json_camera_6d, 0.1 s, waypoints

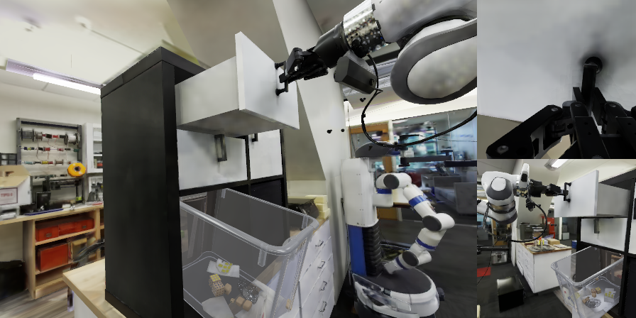R 127 -215 518, -59 15 79, -80 1 -60, 14. Camera 398, -6 -100 5
{"arm": {"position": [0.127, -0.215, 0.518], "rotation": [0.100, 0.988, -0.116, -0.800, 0.011, -0.599], "gripper": 0.014}}

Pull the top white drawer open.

{"arm": {"position": [0.129, -0.216, 0.512], "rotation": [0.102, 0.989, -0.107, -0.798, 0.017, -0.602], "gripper": 0.000}}
